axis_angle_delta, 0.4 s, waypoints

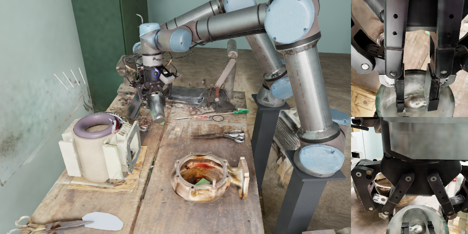R 616 7 189, -23 89 -39, 97 25 0, 22. L 607 46 169, -4 14 -99, -97 -26 1, 64. Camera 555 996 713, -2 -84 -53, -100 3 0

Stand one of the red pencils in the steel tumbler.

right position: 0.2 -2.9 0.7; rotation: -0.11 -0.24 0.96 4.4; gripper: 3.2
left position: 0.0 -0.1 0.0; rotation: 0.94 0.08 0.34 0.1; gripper: 2.5
